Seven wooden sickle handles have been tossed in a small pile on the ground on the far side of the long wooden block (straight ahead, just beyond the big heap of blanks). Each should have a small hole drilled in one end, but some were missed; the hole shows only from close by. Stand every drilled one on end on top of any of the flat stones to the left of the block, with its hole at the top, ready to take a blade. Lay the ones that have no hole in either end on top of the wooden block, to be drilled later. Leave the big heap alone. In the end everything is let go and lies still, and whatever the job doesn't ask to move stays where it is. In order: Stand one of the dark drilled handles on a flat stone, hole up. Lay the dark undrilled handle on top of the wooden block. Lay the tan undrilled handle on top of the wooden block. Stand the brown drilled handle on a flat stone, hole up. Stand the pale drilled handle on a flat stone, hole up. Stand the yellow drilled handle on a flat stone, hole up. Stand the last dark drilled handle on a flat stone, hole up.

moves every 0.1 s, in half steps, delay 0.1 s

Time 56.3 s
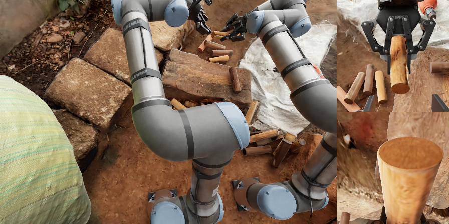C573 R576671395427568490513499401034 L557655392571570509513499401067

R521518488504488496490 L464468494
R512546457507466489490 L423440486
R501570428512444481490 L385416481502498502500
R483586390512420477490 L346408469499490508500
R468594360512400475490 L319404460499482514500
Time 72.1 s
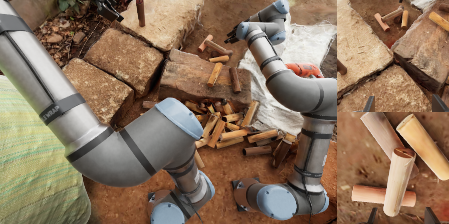C573 R605717432452587513458490410058 L468622370550583523543500410067

R496522504494510503500
R498512502498506502500
R500506500
hold
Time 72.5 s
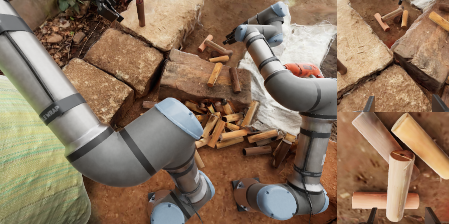C573 R604720432451586513454487412058 L468622370550583523543500410067

hold
hold
hold
R500496502
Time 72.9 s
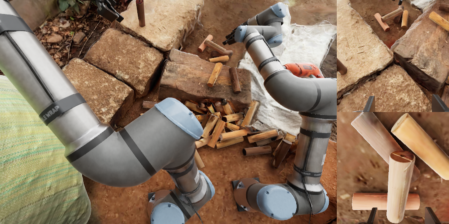C573 R604720432451586514453487413058 L468622370550583523543500410067

R500494502
R500496502
R500496502
R489512505
R479528506
R467552509496508500500
R457576512494516497500
R450592513494514497500
R444604515494512497500
